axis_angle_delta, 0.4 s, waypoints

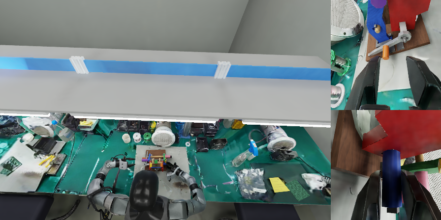R 297 -75 40, 56 78 -28, 38 5 92, 19. L 272 166 97, 31 -85 -43, -86 -5 -51, 30. Camera -48 -66 1090, 64 3 -76, 7 -100 2

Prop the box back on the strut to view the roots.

right position: 0.8 0.1 0.2; rotation: 0.04 -0.99 -0.13 3.9; gripper: 1.6
left position: 0.1 0.0 0.0; rotation: -0.66 -0.25 0.71 0.2; gripper: 3.1
